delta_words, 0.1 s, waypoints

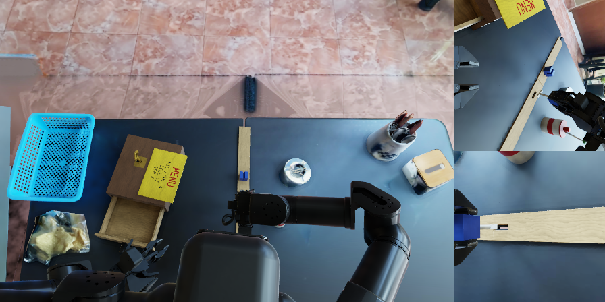R 68 1165 314, 2 95 32, -100 0 5, 26. L -195 1123 168, 60 53 60, 66 8 -74, 19. Camera 1257, 1 92 40, 100 -1 0

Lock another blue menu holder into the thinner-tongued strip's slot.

R right 0 tipaway 0 close 26 L left 31 up 4 near 11 tipnear 3 ccw 6 tipleft 1 open 1
